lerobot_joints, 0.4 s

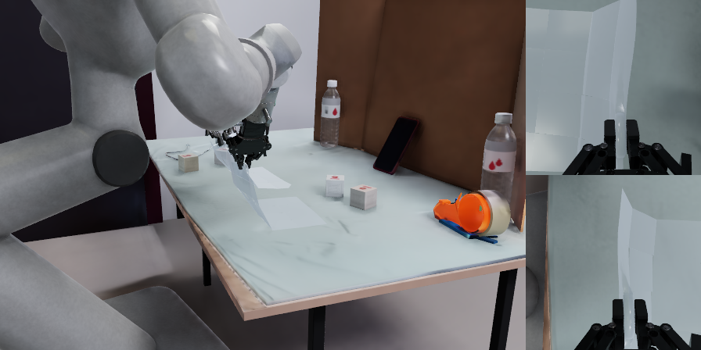R joints 5 44 -42 -120 -4 48 48, 265 -64 129, 10 52 -85, 98 -21 -1, 9. L joints -22 53 41 -88 -1 11 -69, 363 212 110, -1 -53 -85, -100 1 0, 8. Camera -271 -976 416, 51 81 -29, 84 -54 0
{"right_j1.pos": 4.7, "right_j2.pos": 44.1, "right_j3.pos": -41.8, "right_j4.pos": -119.5, "right_j5.pos": -3.8, "right_j6.pos": 47.9, "right_j7.pos": 48.1, "right_grip.pos": 12, "left_j1.pos": -21.7, "left_j2.pos": 52.8, "left_j3.pos": 40.5, "left_j4.pos": -88.4, "left_j5.pos": -1.2, "left_j6.pos": 11.4, "left_j7.pos": -69.4, "left_grip.pos": 12}

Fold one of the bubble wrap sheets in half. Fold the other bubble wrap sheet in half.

{"right_j1.pos": 18.3, "right_j2.pos": 40.5, "right_j3.pos": -42.1, "right_j4.pos": -104.6, "right_j5.pos": -3.2, "right_j6.pos": 42.4, "right_j7.pos": 56.4, "right_grip.pos": 0, "left_j1.pos": -36.9, "left_j2.pos": 42.1, "left_j3.pos": 47.4, "left_j4.pos": -69.9, "left_j5.pos": 0.5, "left_j6.pos": 7.6, "left_j7.pos": -73.5, "left_grip.pos": 0}
